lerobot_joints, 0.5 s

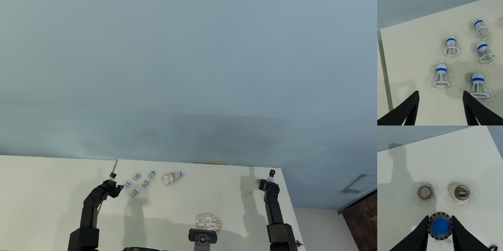R joints -27 34 14 -77 -34 -20 63, 538 -426 69, 55 -15 -82, -27 -96 0, 28. L joints 6 -54 6 73 51 -37 -44, 439 508 102, 67 -24 -70, -34 -94 0, 55. Camera -78 41 1257, 68 5 -73, 8 -100 1
{"right_j1.pos": -26.5, "right_j2.pos": 33.9, "right_j3.pos": 14.2, "right_j4.pos": -76.7, "right_j5.pos": -34.3, "right_j6.pos": -19.6, "right_j7.pos": 63.1, "right_grip.pos": 28, "left_j1.pos": 5.8, "left_j2.pos": -53.6, "left_j3.pos": 5.9, "left_j4.pos": 72.5, "left_j5.pos": 51.4, "left_j6.pos": -37.3, "left_j7.pos": -44.2, "left_grip.pos": 55}

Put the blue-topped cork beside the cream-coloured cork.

{"right_j1.pos": -28.7, "right_j2.pos": 37.1, "right_j3.pos": 10.1, "right_j4.pos": -59.9, "right_j5.pos": -37.2, "right_j6.pos": -14.4, "right_j7.pos": 54.1, "right_grip.pos": 24, "left_j1.pos": 5.8, "left_j2.pos": -53.6, "left_j3.pos": 5.9, "left_j4.pos": 72.5, "left_j5.pos": 51.4, "left_j6.pos": -37.3, "left_j7.pos": -44.2, "left_grip.pos": 56}
